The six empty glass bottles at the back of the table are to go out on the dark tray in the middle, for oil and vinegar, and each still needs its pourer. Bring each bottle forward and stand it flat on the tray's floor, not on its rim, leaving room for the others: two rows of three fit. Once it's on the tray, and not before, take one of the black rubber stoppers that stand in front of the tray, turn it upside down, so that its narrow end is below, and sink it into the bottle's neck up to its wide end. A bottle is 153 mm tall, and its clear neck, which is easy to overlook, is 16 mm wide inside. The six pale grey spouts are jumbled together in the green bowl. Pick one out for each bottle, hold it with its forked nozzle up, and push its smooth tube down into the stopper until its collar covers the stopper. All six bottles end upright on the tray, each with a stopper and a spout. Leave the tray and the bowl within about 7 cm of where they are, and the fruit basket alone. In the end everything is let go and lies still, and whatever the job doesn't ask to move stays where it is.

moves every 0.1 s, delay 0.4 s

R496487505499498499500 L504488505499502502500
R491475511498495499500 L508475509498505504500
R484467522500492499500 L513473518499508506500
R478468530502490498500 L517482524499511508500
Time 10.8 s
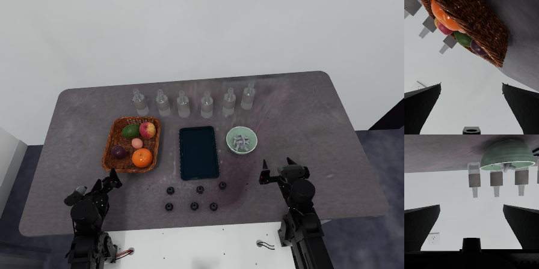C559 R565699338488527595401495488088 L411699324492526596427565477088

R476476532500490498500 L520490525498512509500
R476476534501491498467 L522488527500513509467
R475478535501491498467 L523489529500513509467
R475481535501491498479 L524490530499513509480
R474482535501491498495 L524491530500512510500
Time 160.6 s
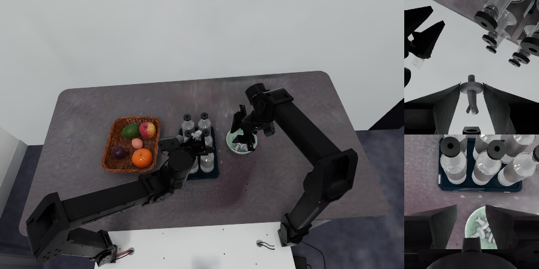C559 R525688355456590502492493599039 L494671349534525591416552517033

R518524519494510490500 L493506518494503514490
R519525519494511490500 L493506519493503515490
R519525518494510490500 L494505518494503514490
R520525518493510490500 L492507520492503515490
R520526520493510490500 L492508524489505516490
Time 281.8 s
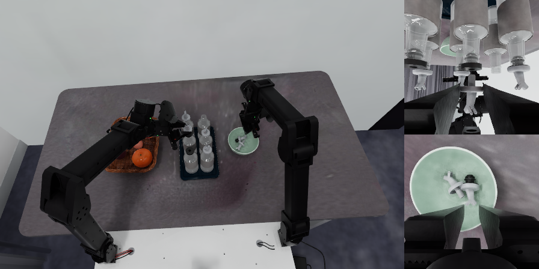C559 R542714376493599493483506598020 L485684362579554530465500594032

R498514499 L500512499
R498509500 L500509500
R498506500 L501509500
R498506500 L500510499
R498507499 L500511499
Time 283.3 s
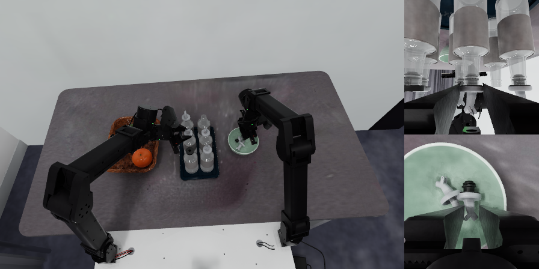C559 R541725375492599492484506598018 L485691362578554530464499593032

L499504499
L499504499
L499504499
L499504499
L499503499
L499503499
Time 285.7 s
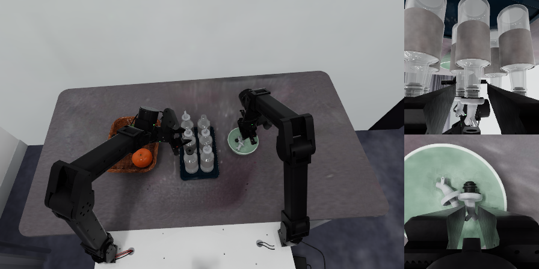C559 R541725375490599492484506598016 L484695361576558529463502593045

R500496500497500515490 L486484495500497499500
R499495499496500518490 L481479493500494499500
R498494499497499518490 L484477483502494496500
R498493499497499515490 L488480475503493493500
R498492499498499514490 L493480471504494492500
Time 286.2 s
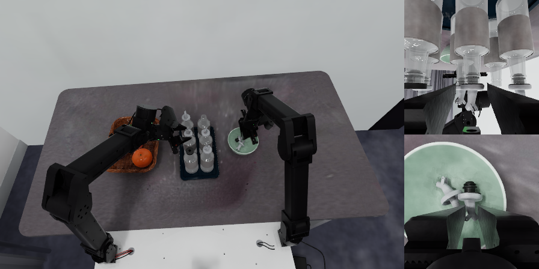C559 R541724375483598490483507598016 L484690361578555530464499593045

R498494499498499509490 L496485484503495494500
R498493499499499509490 L500487483502497494489
R497491499499499511490 L501490475502497492489
R499489499499499513490 L503485467504498490494
R499491499499499509490 L502488480503498493500
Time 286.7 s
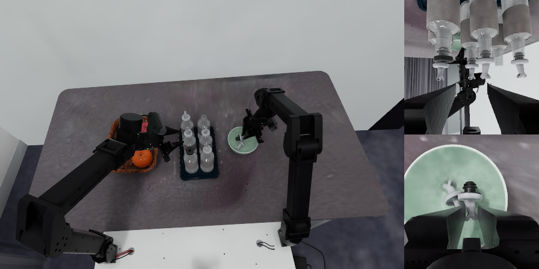C559 R541723375461591486482508598016 L478679350580546539457497590045

R498488498500499509490 L503488480502499492500
R497484497501500511490 L504488474502500491500
R498481496501500512490 L506485467503501489500
R498484497501500509490 L504488479502500491500
R496476493504500506490 L508490482501501491500
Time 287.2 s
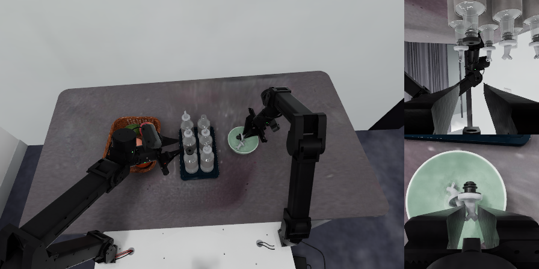C559 R541720375448584484480506598016 L480673338584533542456497590034

R495466488507500505490 L512491479501503490500
R496471493507500504490 L510492485501503493500
R495473492507500503490 L503494496501500496500
R494471487508500503490 L499498502
R494468488509500503490
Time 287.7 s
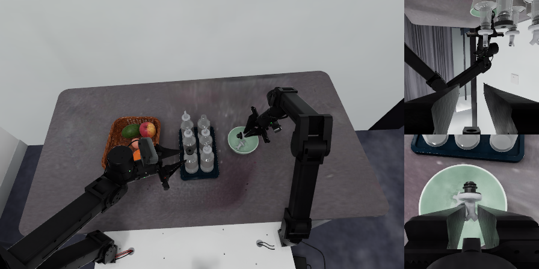C559 R541713372438577486480501598016 L484668325590519539460498592034

R490469486510500504490 L499501502
R487471482510499503490 L499501502
R488475486508499503490 L499501502
R486477485508499503490
R483478480508500503490
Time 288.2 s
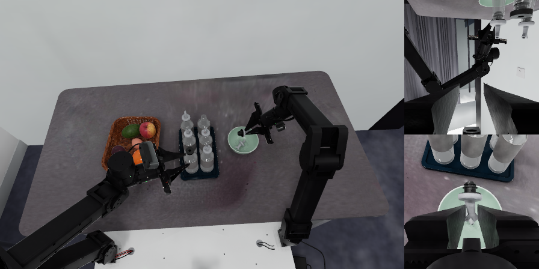C559 R539699367435576496480488597016 L486666323592513537463498593034

R481475480509499503490
R479476481510499504490
R478478479510499504490
R477477479510499504490
R476477481510499504490
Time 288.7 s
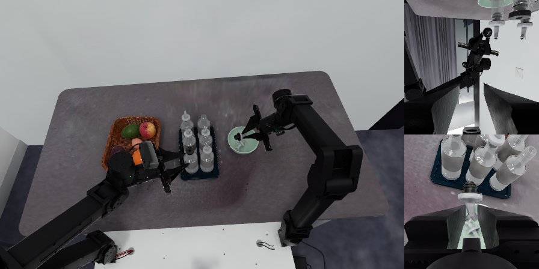C559 R534689357432574504478475594016 L486666323591514538462499592034

R475478481510499503490
R478480485509500503490
R477481486509500503490
R474480486509500503490
R473479486510499504490
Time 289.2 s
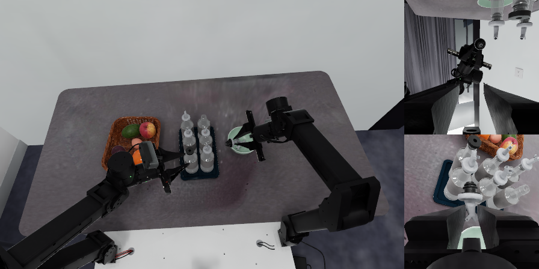C559 R524681346429569512477460589016 L486666323591514538462499592034

R474481488509500504490
R475485490508500504490
R478486492508500504490
R487489497506501503490
R489490497505501503490
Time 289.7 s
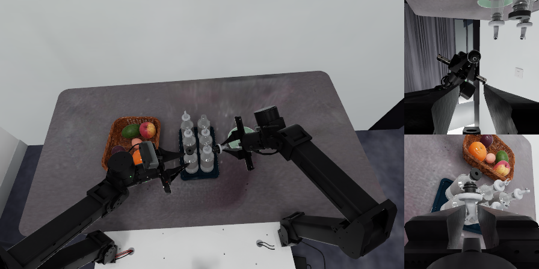C559 R512674337425564519476449582016 L486666323591514538462499592034

R489491496505500503490
R488491496505500503490
R490491498504500503490
R492491499504500503490
R493491498504500503490
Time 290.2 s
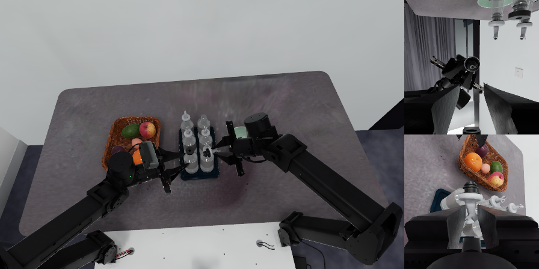C559 R505671332424560523477442578016 L486666323591514538462499592034

R492492498504500502490
R492492498504500502490
R493492498503500503490
R495492499503500503490
R497492501502501502490
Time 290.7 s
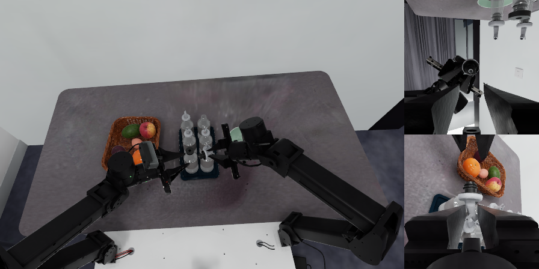C559 R501670330423558524478439576016 L486666323591514538462499592034

R498492501
R498493501
R498492501502500502490
R499492501502499502490
R499492501502500502490
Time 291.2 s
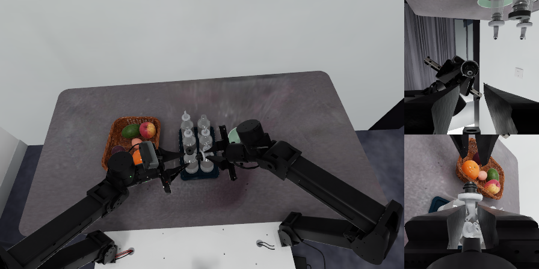C559 R500670329422558525478438575016 L486666323591514538462499592034

R499494501
R499497500
hold
hold
hold
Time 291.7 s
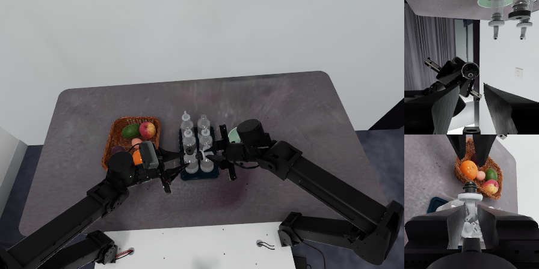C559 R499669330422557526479437575015 L486666323591514538462499592034

hold
L512502504
L524503508
L525501509
L520497508
L511497505
L505497502
L501497500500501499466
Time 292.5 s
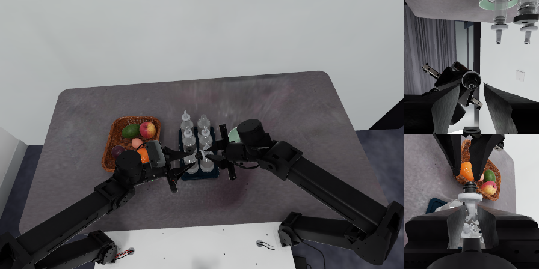C559 R499668330421556527480436574015 L491668325591515538462500592034

L501497500500501499466
L501497500500501500480
L501497500501500500487
L501498500501500500488
L501498500501500500488
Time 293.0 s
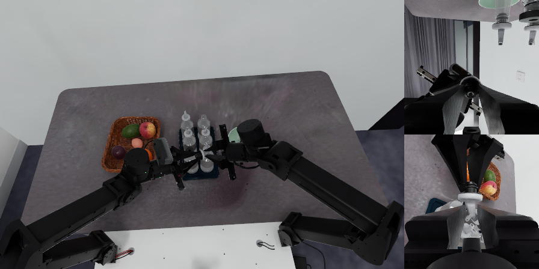C559 R499668330422556527480436574015 L495668327591515538462500592017

R502501501
R504502501
R507502502
R509503503
R511504503
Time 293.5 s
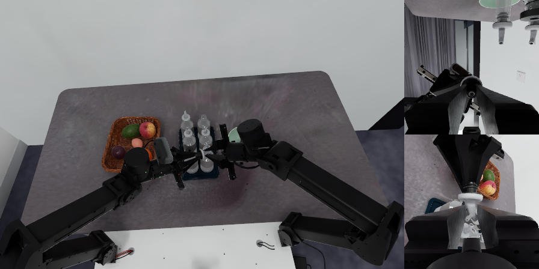C559 R499668330421556527480436574015 L495668327591515538462500592013

R512504504
R512504504
R510504503
R508503502
R505502500
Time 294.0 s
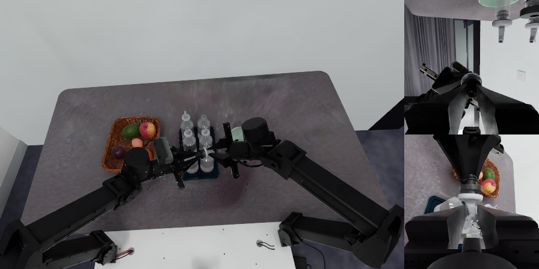C559 R502668331421555527481436575015 L495667327591514538462499592013

R506502501
R507503502
R507503502
R504502500
R502501499
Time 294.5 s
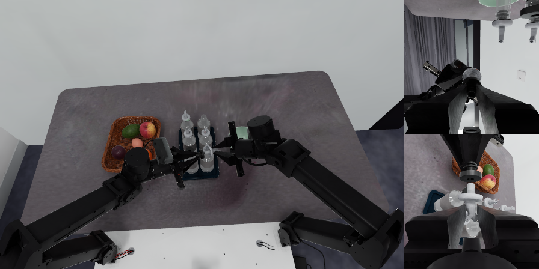C559 R506669333421556527481436575015 L495667327591514538462499592013

R502501499
R501501500
R501502500
hold
hold
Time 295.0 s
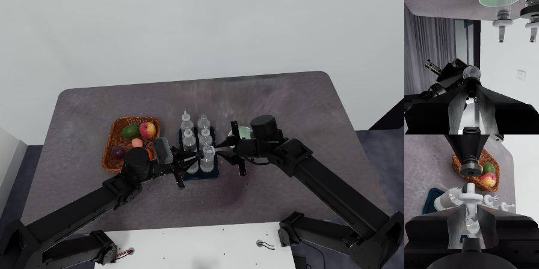C559 R508669333421556527481436575015 L495667327591514538462499592013

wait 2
R498500501504498497490 L485500496499499499490
R495500502508496493490 L470500493500498498490
R495499503509496493490 L472500493
R496498504510497493490 L472503495499498498490
R495499505511496492490 L467506495499497498490
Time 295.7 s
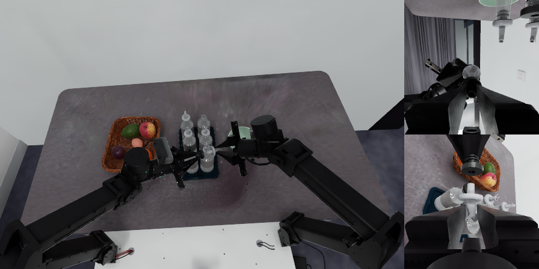C559 R508670333422556527480436574015 L494667327592514538462499592013

R494499505511496491490 L463506495499496498490
R494498505512496491490 L463506495499496498490
R494498505512496491490 L463506495499495498490
R494498505512495491490 L463507495499494498490
R494499506513495490490 L463507495500492498490
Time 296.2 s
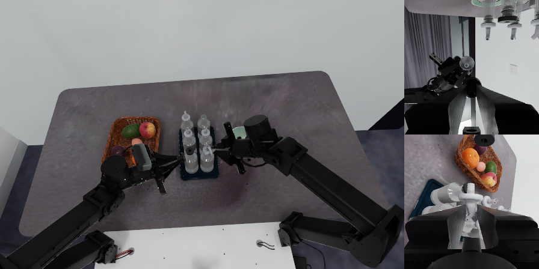C559 R505671334426561529467430563015 L479667324590510543457499590013

R494498506514495490490 L463507495500491498490
R495498505512496491490 L471506496499493498490
R493497506513495490490 L486504497498497499490
R492498507515494488490 L496503498
R491498507516494486490 L499502499
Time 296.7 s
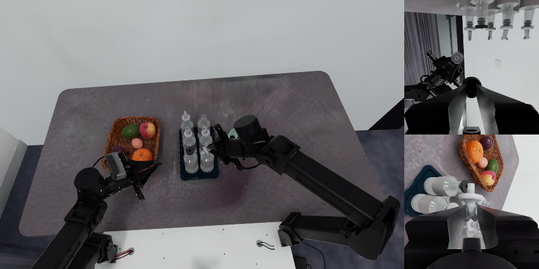C559 R502671335432565534453425547015 L461669321585506553447498585013

R492498508517494486490
R492498508517493486490
R492498508517493485490
R491496508518494485490
R491496509518494485490
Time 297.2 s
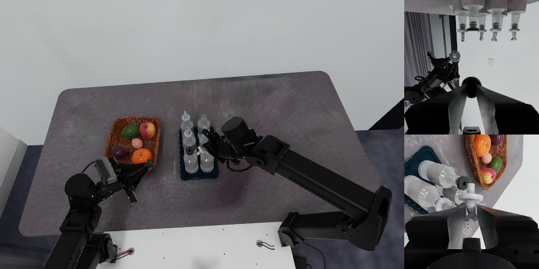C559 R498672337439568542436427525015 L455670320582506557443499582013

R491496509517494486490
R491496509517494486490
R490496508517495485490
R490496509517495485490
R491497509516495485490
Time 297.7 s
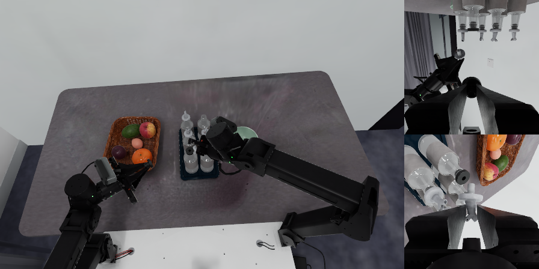C559 R494672338449569552419441499015 L455670320582506557443499582013

R491497509516496484490
R491497508516496484490
R491497507516496484490
R492498507516497484490
R492499507515498485490
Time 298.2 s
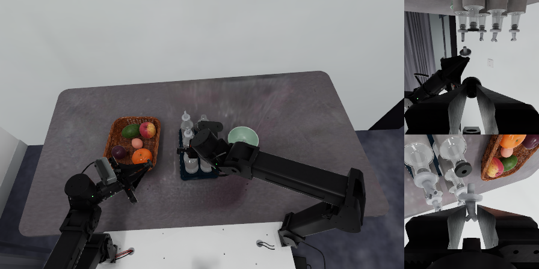C559 R490673341459565563409464478015 L455670320582506557443500582013

R495498506510499491490
R497498504506500496490
R498500503504501498490
R498504502504501498490
R499507501503501497490
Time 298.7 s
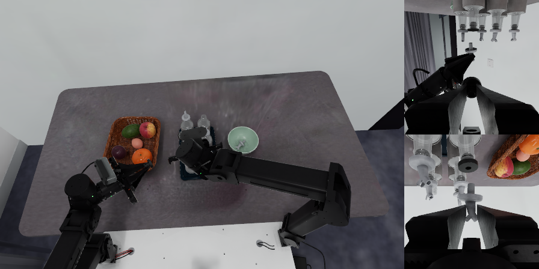C559 R486675343469559575406493467015 L455670320582506557443500582013

R499505502503501498490
R499502502
hold
hold
hold
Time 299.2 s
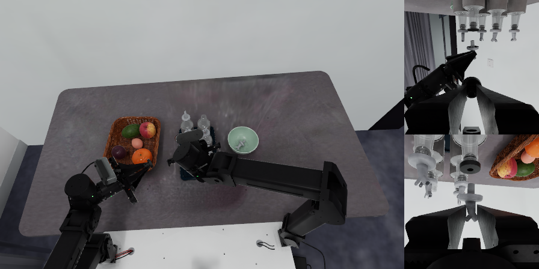C559 R485677343472557577406499466015 L455670320582506557443500582013

hold
hold
hold
hold
R500505499
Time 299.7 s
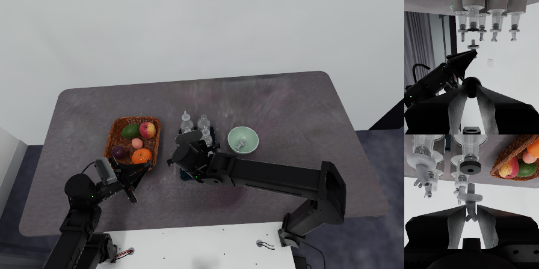C559 R485677344472556578406500466015 L455670320582506557443500582013

R500510499
R501511499
R500508500
R500506500
R500507500
R500509500
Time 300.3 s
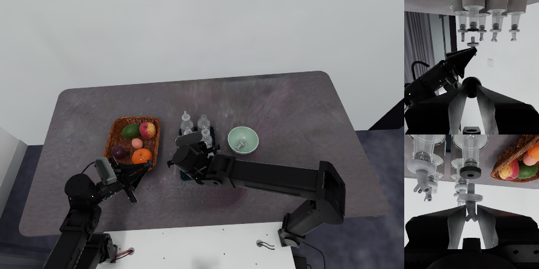C559 R485679344473556579406501467015 L455670320582506557443500582013

R500509501
R500510500
R500513499
R500512499
R499509500
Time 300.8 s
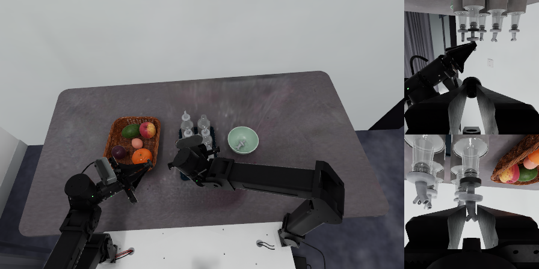C559 R485682344473555579406500467015 L455670320582506557443500582013

R499509500
R499508500
R500505500
R500503500
R500503499
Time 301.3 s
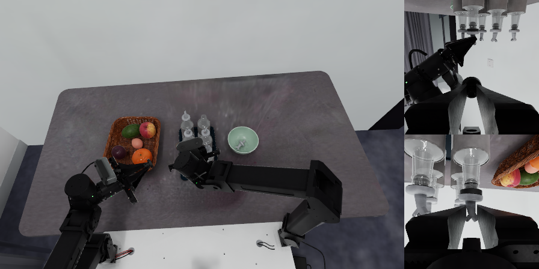C559 R486687344473555579405501467015 L455670320582506557443500582013

R500503499
R500503499
R500503499
R500503499
R500503499
R500502499
R500502499
R500502499
R500502499
R500502499
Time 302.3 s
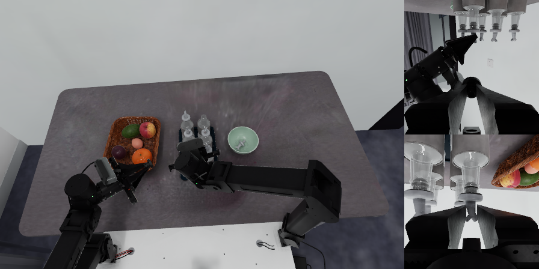C559 R485687344473554579405500467015 L455670320582506557443500582013

R500502499499499499530
R500502499499499499530
R500500500500500500524
R501497502501501500506
R501498502
R501498501
R501498501
R501494501
R500491501
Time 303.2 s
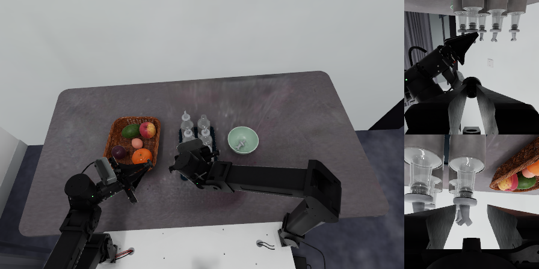C559 R485689343472556578406500466043 L455670320582506557443500582013

R500485501
R499479502502501502500
R501474495501499505500
R503472487500498507500
R502477486497498513500
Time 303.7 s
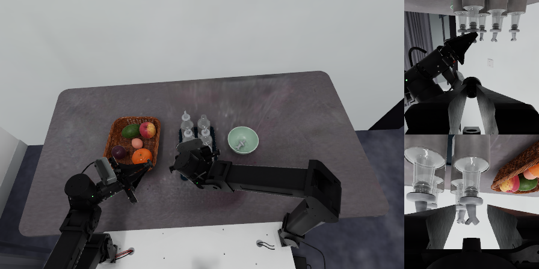C559 R486688343473557577406502466043 L455670320582506557443500582013

R501486489495499517500
R501491492493500520500
R501489493493500522500
R501488493493500523513
R501488492493500523513
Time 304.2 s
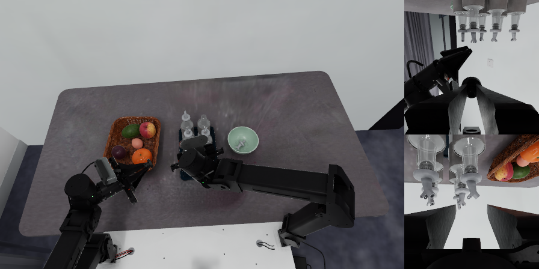C559 R488679340467556576407493464043 L455670320582506557443500582013

R502488492493500523507
R502488492493500523500
R503488492493500523500
R503488492492499523500
R504487492492499523500
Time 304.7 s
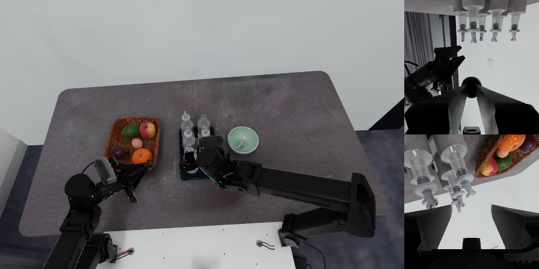C559 R490677336451554568413462467055 L455670320582506557443500582013

R504487492493499523500
R504487491493498523500
R504487491493498523500
R504486492494498521500 L515498500501503500490
R504487492495498520500 L530497500501506499490
